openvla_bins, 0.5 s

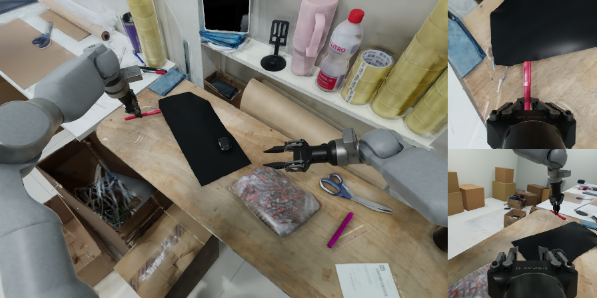R 127 27 784, -92 9 39, 11 -88 46, 40. L -317 -130 1011, 9 34 93, 29 89 -36, 13. Camera 805, 0 -57 -82

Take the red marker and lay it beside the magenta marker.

72 111 122 102 72 132 99 188 150 66 139 198 95 0
